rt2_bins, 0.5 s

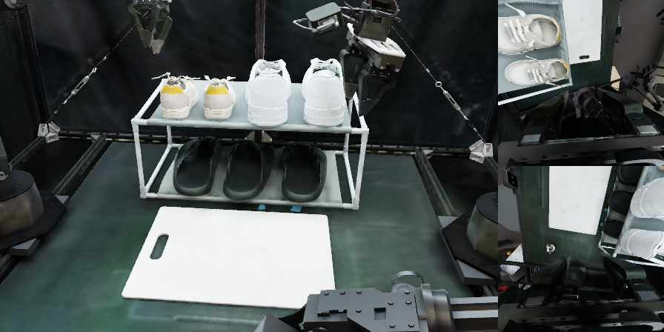R 12 -181 299, 0 21 -98, 97 22 5, 60. L 173 202 338, -42 -9 -90, -90 1 43, 60. Camera -745 -72 582, 88 8 -48, 9 -100 1

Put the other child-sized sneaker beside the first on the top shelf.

1 128 128 128 128 128 128 0 128 128 128 128 128 128 0
